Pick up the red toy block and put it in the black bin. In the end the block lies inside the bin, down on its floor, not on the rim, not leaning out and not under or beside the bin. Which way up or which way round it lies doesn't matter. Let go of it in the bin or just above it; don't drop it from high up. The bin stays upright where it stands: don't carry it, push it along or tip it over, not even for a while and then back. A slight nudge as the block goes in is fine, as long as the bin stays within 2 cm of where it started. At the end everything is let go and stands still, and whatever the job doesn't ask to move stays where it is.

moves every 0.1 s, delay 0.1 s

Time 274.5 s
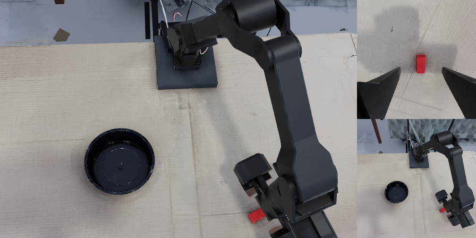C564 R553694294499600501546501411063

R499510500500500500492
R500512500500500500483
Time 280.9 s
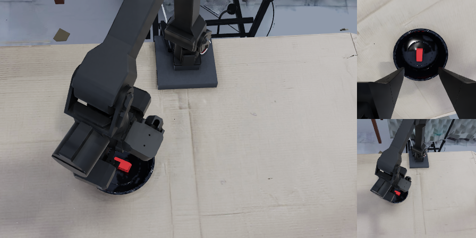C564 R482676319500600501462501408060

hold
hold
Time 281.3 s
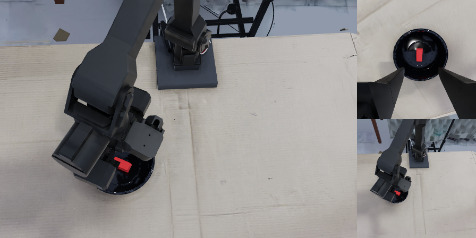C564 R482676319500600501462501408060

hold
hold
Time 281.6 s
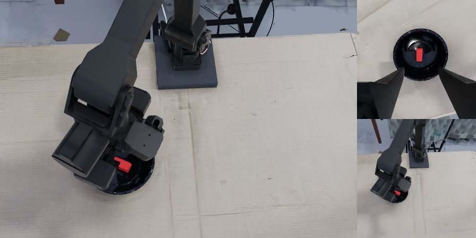C564 R482676319500600501462501408060

done
